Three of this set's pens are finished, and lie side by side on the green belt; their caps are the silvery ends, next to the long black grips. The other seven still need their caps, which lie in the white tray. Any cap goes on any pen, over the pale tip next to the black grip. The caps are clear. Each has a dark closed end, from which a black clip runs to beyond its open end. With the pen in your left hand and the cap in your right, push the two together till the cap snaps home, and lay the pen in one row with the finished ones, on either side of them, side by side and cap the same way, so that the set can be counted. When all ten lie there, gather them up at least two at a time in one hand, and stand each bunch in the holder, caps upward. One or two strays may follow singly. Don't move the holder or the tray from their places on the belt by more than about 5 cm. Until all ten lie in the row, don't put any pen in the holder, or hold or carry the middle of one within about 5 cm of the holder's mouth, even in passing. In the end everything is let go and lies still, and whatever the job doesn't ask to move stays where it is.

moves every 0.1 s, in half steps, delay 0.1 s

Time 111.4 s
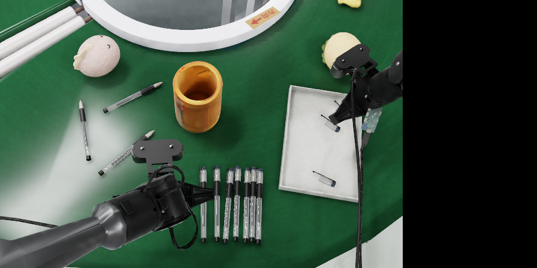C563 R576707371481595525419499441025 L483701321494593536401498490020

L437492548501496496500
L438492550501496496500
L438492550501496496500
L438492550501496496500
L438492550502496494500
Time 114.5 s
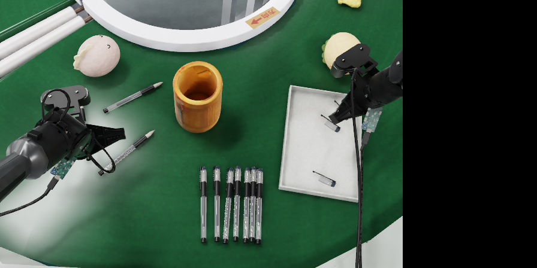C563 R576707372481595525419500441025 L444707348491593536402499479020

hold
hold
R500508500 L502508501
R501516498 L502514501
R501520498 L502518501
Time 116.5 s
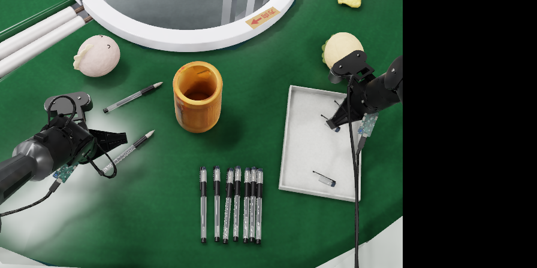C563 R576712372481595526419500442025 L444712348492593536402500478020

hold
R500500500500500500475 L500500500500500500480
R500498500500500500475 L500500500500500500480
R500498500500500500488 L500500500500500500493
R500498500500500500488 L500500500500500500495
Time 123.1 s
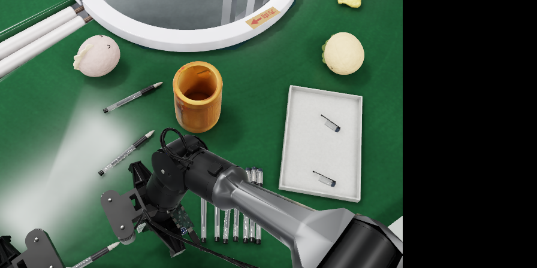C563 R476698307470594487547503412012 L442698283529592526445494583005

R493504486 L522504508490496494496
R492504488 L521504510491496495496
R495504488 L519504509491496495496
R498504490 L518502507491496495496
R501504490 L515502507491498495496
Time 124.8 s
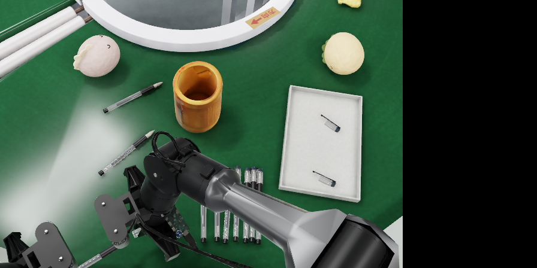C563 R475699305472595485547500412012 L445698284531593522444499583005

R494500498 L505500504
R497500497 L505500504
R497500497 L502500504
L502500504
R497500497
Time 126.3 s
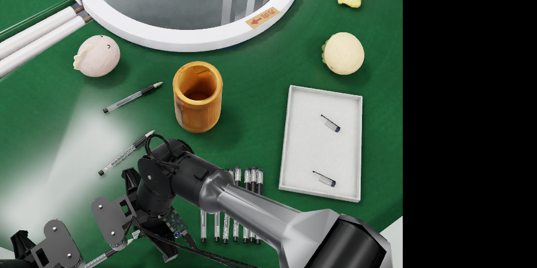C563 R475700305476596485549499413013 L447700285530594520444501583005

R472488484499488507490 L517492517507500495496
R470486482501492508490 L515490519507500495496
R469484481499494510490 L514488517507498495496
R468484482499496510490 L513486519508498497496
R469482481499496510490 L511486518510500495496
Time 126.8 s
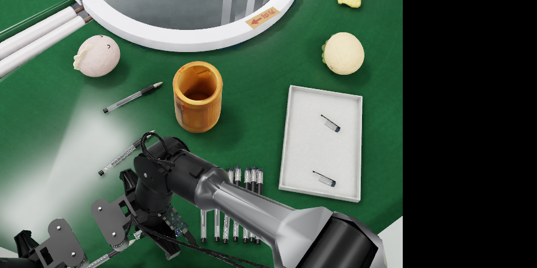C563 R475701305479596483553497416013 L448700285529594518443501582005

R469482481499498510490 L511486518510500495496
R469482481499498510490 L511488518510500495496
R470484482499498510490 L511488518508500494496
R470484482499498510490 L511488518508500494496
R472484481499496510490 L511488518510500495496
R470484482499498510490 L512488516508500494496
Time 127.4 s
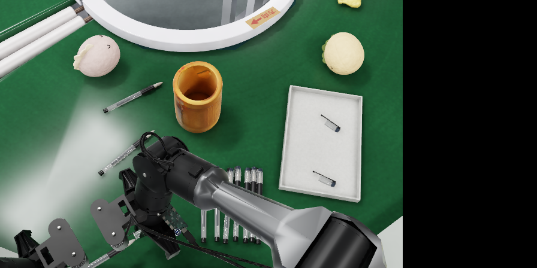C563 R475701305479596483554497416013 L448700285529594518444501583005

R470484482499498510490 L512488516508498494496
R470484482499498510490 L512488516508500494496
R470484482499498510490 L512488516508498494496
R470484482499498510490 L511488515508500494496
R470484482499498510490 L512488516508498494496
R470484482499498510490 L512488516508498494496
R479486487499502510490 L504488511508498494496
R488486492499504510490 L493488505508498494496
R497486497499508510490 L487488499507498495496
R506488500498510509490 L482492490504498495496
R507492498498508506490 L487496491
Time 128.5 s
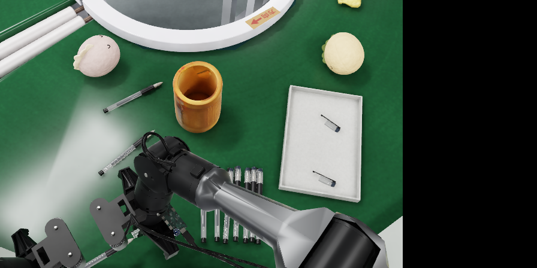C563 R474700305476596484553500415012 L446699285529593520445500583005

R514498505497508503490 L486500485
R523502510499508502490 L483504480
R531506516500508497490 L480508474
R532508515498508496490 L484510476494500500496
R529510515498506496490 L491510477493500502496
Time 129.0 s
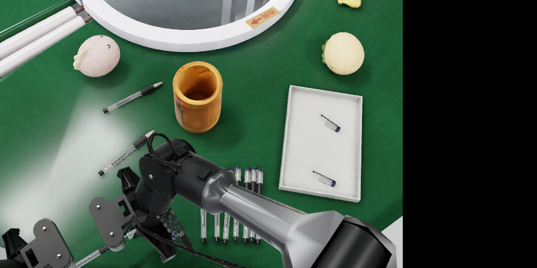C563 R473698304471594485550502413012 L444698286531592524444498583005

R528510514498506496490 L494510476492500501496
R521508510500504497490 L499510480492498501496
R516506506 L502510483492498501496
R513506506 L505510486492498501496
R510506504 L504508490
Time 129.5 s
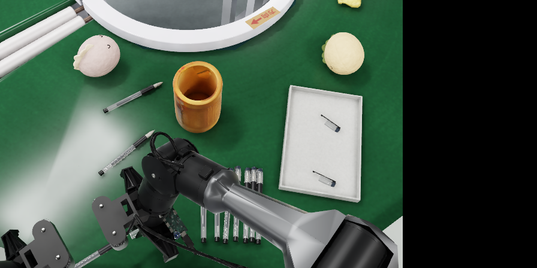C563 R474698304471594484549501413012 L444698285532592524444498583005

R512506505 L502508491
R512506505 L499508492
R513506506 L497508492
R512506508 L497506492
R512506508 L497506492
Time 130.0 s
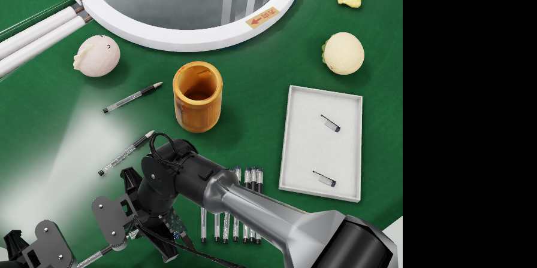C563 R474698304471594484549501413012 L445698285531592523443498582005

R513506506 L497506492
R512504505 L497506492
R509504505 L498506493
R506502505 L498504493
R506500505 L498504493
R506500505 L498504493
R505500504 L498504493
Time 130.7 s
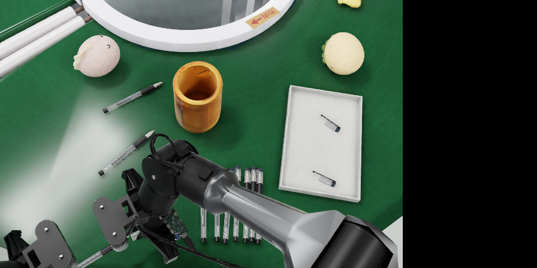C563 R474699304472595484548500413012 L445698285531592523443499582005

R505500504 L500502494
L498502496
L500502497
hold
hold
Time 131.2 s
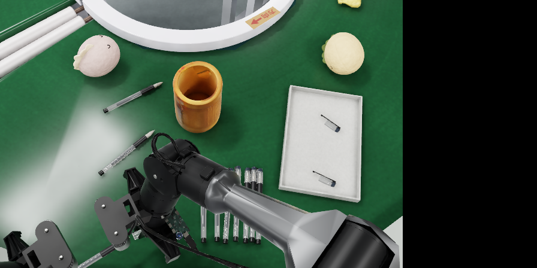C563 R475699304472595484548500412012 L445698284531593522443499582005

hold
R497498500 L500502500
R496498499 L502504501
R494498498 L504504501
R493496496 L505502504
R491496495 L505500507
R491496495 L503500508
R491496495 L503498508
R491496495 L503498508
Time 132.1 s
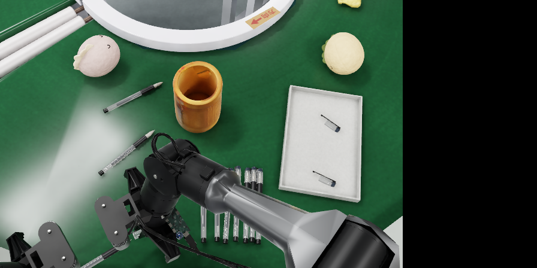C563 R475699304472595485547500412012 L446699284531593520444500583005

R490496494 L503498508
R491498495 L502498510
R493498496 L502498510
R496500499 L502496507
R494502498 L505496507
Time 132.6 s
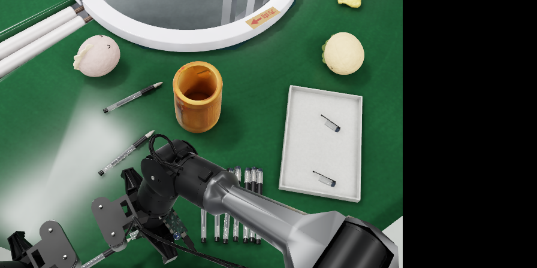C563 R474698304471595485548501412012 L446699285531593521443500582005

R493502496 L508496507
R490502494498494499490 L511498509
R487502494498488499490 L513498509
R487500494500486500490 L513498509
R488500492500486500490 L512496508
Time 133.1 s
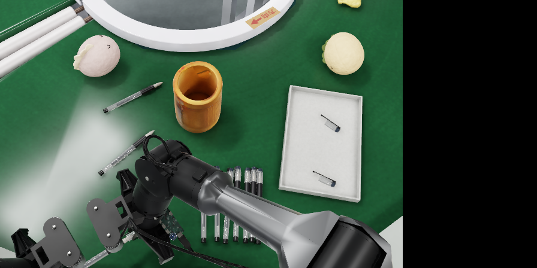C563 R472699303472595484550500413012 L448699286531593522443500582005

R490498494500490500490 L510496506
R490498494502492501490 L508496507
R490496494 L508494507
R491494492 L506494508
R489494491 L505494507
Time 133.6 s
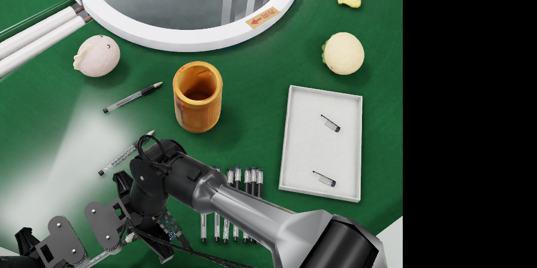C563 R472699303475595483554499416012 L449699286530593521442501582005

R488494492 L505494507
R488494492 L505494507
R490494494 L505494507
R495498496 L503496503
R495498496 L503496503
R495498496 L503496503
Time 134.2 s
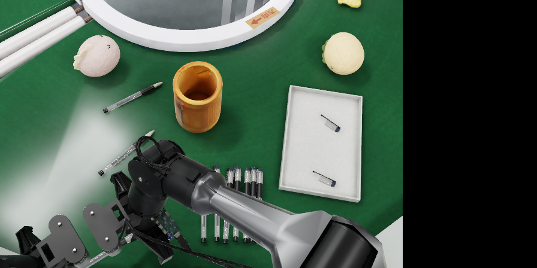C563 R472699303475595483555500417012 L449699287530593521443500582005

R495498496 L503496503
R495498496 L503496503
R497498497 L503498503
R497498497 L503498503
R497498497
R497498497
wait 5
R502500501499502502514 L497498500
R505500504499502502514 L496498499
R516488512500500500511 L496498499
R540484527 L491506492
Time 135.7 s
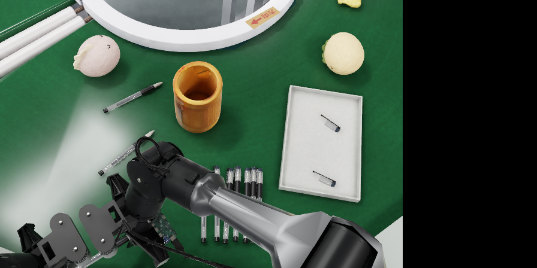C563 R469698301471594481554500416025 L450698288532592523444499583005

R573488545504502493500 L489510491495494503496
R597492556504508490500 L491508495492492503496
R597502550501508487500 L491508495492490503496
R600512547501508487500 L497506500490488505496
R605518547499510486500 L499506502489486506496
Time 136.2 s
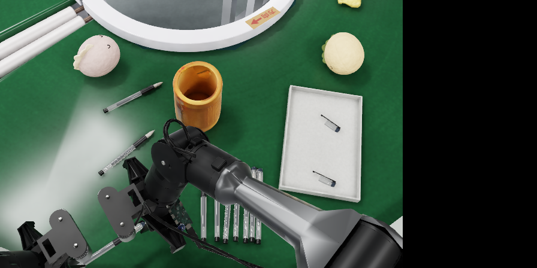C563 R476693307468593484551504414025 L451697289532592523441500581005

R614522549498512487500 L500506506486484507496
R594520542499510489500 L497506503489488506496
R593522539499510489500 L500504506489484506496
R598524540499512489500 L503504508489480506496
R611526546498514487500 L508502512488476508496
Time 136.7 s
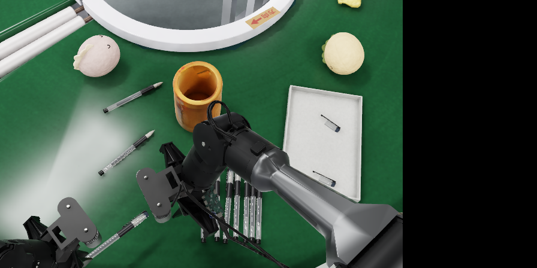C563 R490693313467594486545503411025 L453697292529594521434504575005

R590524536498510487500 L502504507491482508496
R590526533498510487500 L503502508493482508496
R597526534496512489500 L506502511495480509496
R611528541496514489500 L511500515495476509496
R591526529495510488500 L502502510495480509496
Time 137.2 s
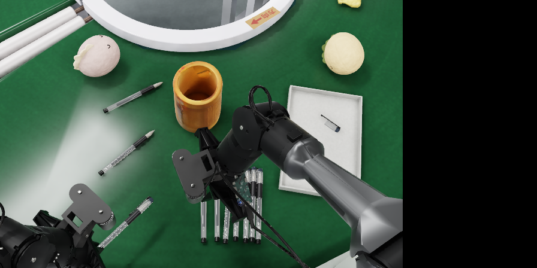C563 R503693321466594490536504407025 L458696295524595520424505565005

R591526529495510488500 L504500511498480509496
R598526530494512489500 L508498515498478509496
R613528535494516489500 L514496517499474510496
R591528521492512488500 L502498513499482510496
R589528519492512488500 L504500511501480511496
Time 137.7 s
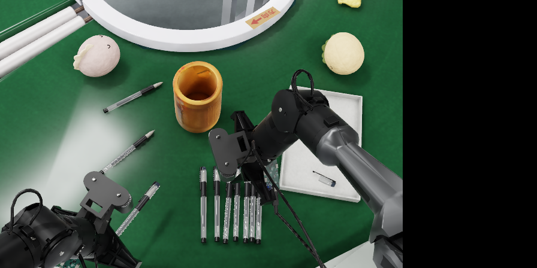C563 R516694330465594495527505404025 L464695299519595522415505553005

R597528523491514489500 L508498512501480511496
R611530531491518489500 L515496519501474511496
R592530519491512489500 L504496514502480510496
R589530519488512489500 L505498512504480511496
R594532523488516489500 L509498514504478511496
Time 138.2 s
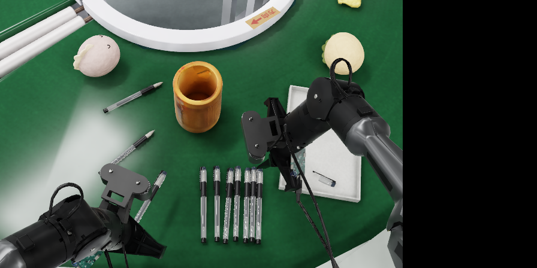C563 R528694337465594500516506401025 L471695302514596524409503541005

R606532531488520489500 L518498519505474512496
R586530517488514489500 L505496515504480511496
R588530518487516491500 L507498514506480511496
R594530520487518491500 L511500515506480511496
R605532528487524491500 L521500516508476509496
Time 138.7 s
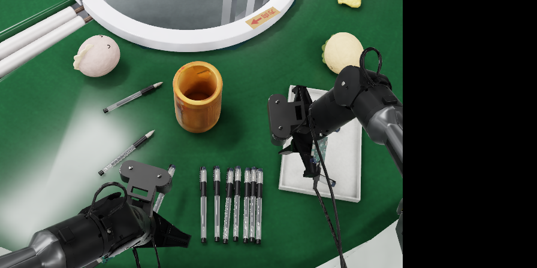C563 R540695345465594505503506400025 L479697305508596526404501528005

R586530514487518491500 L504496514508482509496
R586530514485522493500 L507500514509480508496
R591530521485528493500 L512504513510478506496
R594528523485530493500 L515504513510478506496
R589528519487530494500 L512502513513480506496
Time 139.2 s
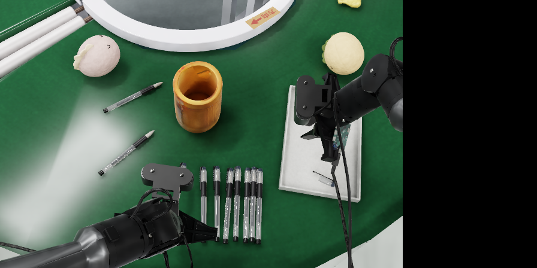C563 R552696354466593511487506401025 L488700306504596528401501514005

R579528513487528494500 L507498514513484506496
R572528509487526494500 L501494514513486506496
R564526505487522494500 L495490514512488505496
R558526503487522494500 L493488515513490503496
R554524499488520492500 L491486513513492503496
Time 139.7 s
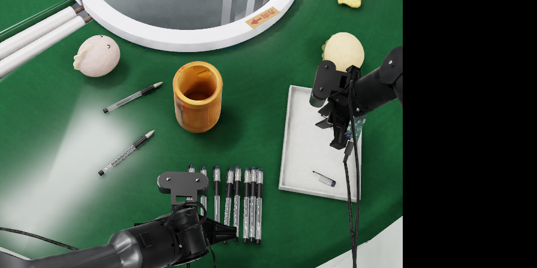C563 R559697360467593515469504405025 L495705306502595530400501503005

R552524498488518492500 L493484515514494505496
R552522498491518492500 L491482516514494505496
R549522495491514492500 L487478518512496505496
R549522495491514492500 L486478517512496505496
R551522496491514492500 L488478516513496503496
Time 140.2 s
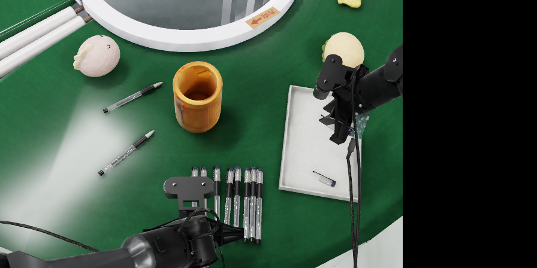C563 R562698362467593516460502409025 L498707306501595532400502499005

R548522494491512492500 L484478515512498505496
R545522491491508492500 L481474515512498505496
R542522489492504491500 L477470517512500505496
R542520486492502491500 L476470516512500505496
R542520486492502491500 L476470516512500505496
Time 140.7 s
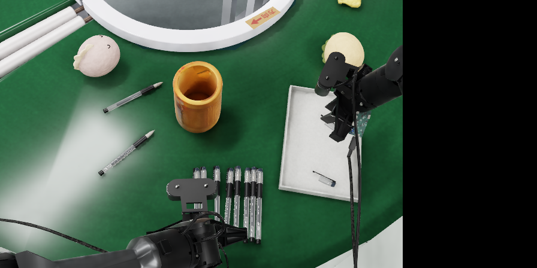C563 R563698363468593518456501410025 L499708306501594533400502497005

R542520486492502491500 L476470516510500506496
R533518486491502492500 L478472513509500505496
R520514489493502496500 L479480509506500505496
R509508492 L483490504
R501502493 L487498502
